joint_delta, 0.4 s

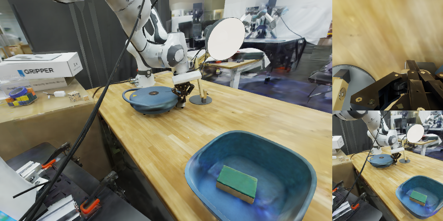R joints -5 54 0 -83 -5 145 -44, 746 -69 68, 13 -6 -99, -65 75 -13, 0. Camera 65 -417 423, 72 51 -48, 55 -84 -6

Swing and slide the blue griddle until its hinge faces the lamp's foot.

R499540527574502484458501
